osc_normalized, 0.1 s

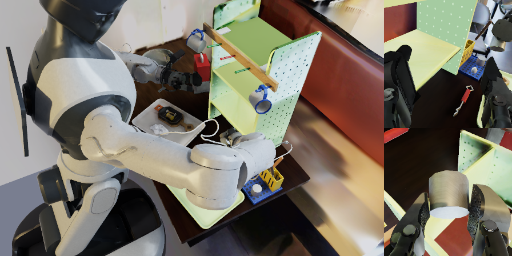R 402 -197 206, 13 73 -67, -4 68 73, 40. L 409 68 268, 54 -83 10, -83 -52 17, 65. Camera -40 -735 1077, 31 57 -76, 88 -47 0

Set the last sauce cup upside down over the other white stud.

[0.026, -0.036, -0.043, -0.079, -0.029, -0.008, 1.00, 0.029, 0.061, -0.015, 0.061, 0.064, 0.040, -0.10]
